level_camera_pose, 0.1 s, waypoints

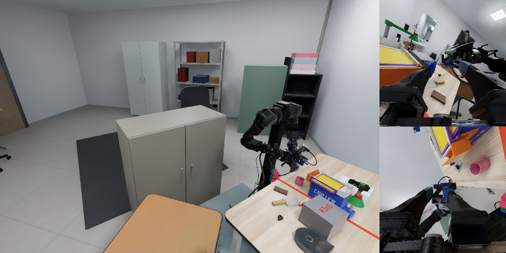R 696 630 950, 92 36 15, -39 89 25, 21. L 712 637 985, -29 -36 -89, -77 -46 44, 51. Camera 843, 0 39 92, 100 0 0
R674658487592536515461589525021 L678659496471464411423454544051

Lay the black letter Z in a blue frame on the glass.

R674657487592536515461589524014 L677659493471464411424453544052
